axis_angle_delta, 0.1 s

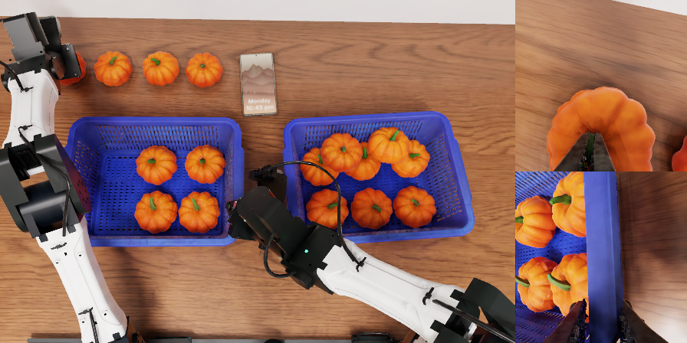R 268 67 97, 50 50 -70, 1 -82 -58, 17. L 610 466 67, 63 22 -74, 27 -96 -6, 5. Camera 46 35 896, 35 -1 -94, 1 -100 1

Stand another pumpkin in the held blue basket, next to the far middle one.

right position: -0.2 -0.3 -0.6; rotation: -0.75 0.66 0.00 1.2; gripper: 0.0
left position: -0.4 -0.1 6.1; rotation: 0.28 -0.96 -0.02 1.9; gripper: 0.0
